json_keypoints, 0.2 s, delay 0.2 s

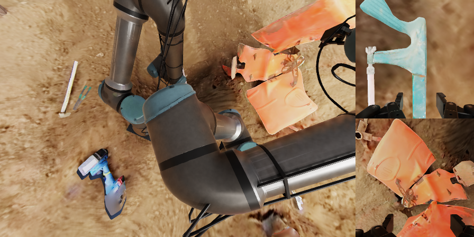R 379 -326 618, 49 -1 -87, 2 100 0, 87. L 397 260 39, 0 -10 -100, -54 84 -8, 55. Camera -146 -16 995, 29 14 -95, 40 -91 -1
{"right": {"points": [321.0, -324.1, 723.1, 378.1, -379.6, 618.5, 380.4, -272.1, 618.0]}, "left": {"points": [396.7, 271.3, 158.1, 376.8, 291.0, 35.5, 417.7, 228.2, 41.8]}}

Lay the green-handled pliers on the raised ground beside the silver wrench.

{"left": {"points": [408.5, 287.5, 274.9, 386.8, 302.2, 152.0, 427.6, 239.9, 160.2]}}
